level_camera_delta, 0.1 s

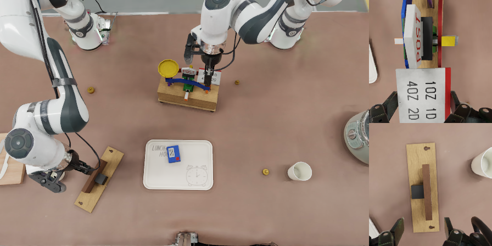R -400 868 137, 1 100 1, -90 0 44, 60. L 85 834 495, 0 99 -11, 16 10 98, 73. Camera 1050, -2 94 33, 100 2 0

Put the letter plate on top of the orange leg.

R500500500500500500501 L499499499500500500465
